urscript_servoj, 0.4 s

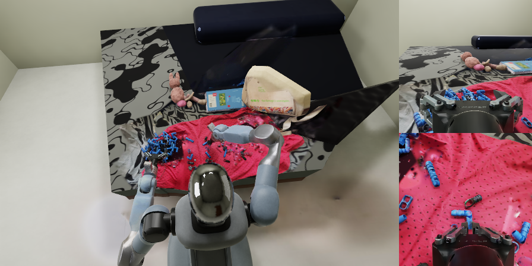R joints 34 68 -101 73 120 -31 11, 611 -80 14, 28 19 -94, 55 -83 -1, 9. L joints 74 -61 -31 -114 -30 21 -2, 545 271 157, 95 -15 -26, -16 -99 1, 103. Camera -170 37 1365, 55 -3 -84, -9 -100 -2
servoj([0.6019, 1.1895, -1.7664, 1.2773, 2.0865, -0.5492, 0.1925]) # right
rq_move(232) # right
servoj([1.2983, -1.0621, -0.5445, -1.9952, -0.5253, 0.3647, -0.0403]) # left
rq_move(0) # left

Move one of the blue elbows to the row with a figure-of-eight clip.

servoj([0.6019, 1.1918, -1.7672, 1.2790, 2.0960, -0.5475, 0.2028]) # right
rq_move(180) # right
